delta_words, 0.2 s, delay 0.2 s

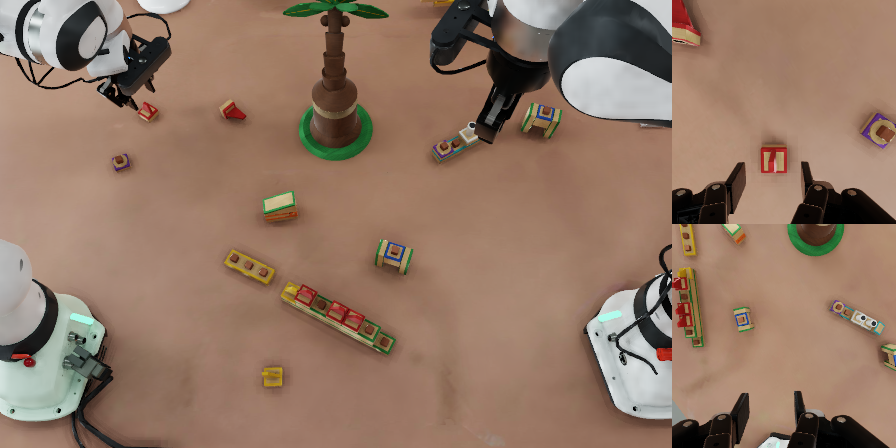R 198 645 423, 0 100 0, 52 0 86, 42. L -418 964 707, 0 100 -1, -56 -1 -83, 50. Camera 1048, -2 92 40, 100 2 0

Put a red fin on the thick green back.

R right 0 tipaway 0 open 1 L left 10 down 10 away 14 cw 1 close 1
